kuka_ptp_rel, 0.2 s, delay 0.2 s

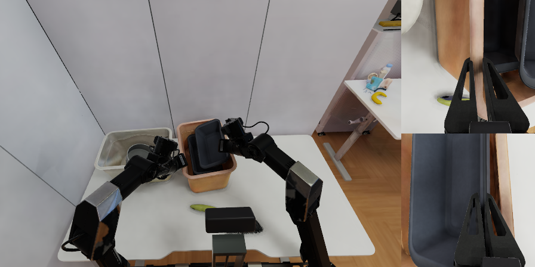R joints 39 123 -131 53 -14 32, 422 -51 212, 67 23 -70, 10 -97 -23, 7. L joints -28 98 -85 33 -3 -47, 354 129 178, 54 -37 -75, 13 -85 51, 12. Camera -83 43 815, 69 1 -72, -2 -100 -3

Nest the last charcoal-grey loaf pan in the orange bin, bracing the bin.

R: PTP_REL {A1 -0.14, A2 0.15, A3 -0.29, A4 0.31, A5 0.06, A6 -0.13}
R: GRIP(0.0)
L: GRIP(0.0)
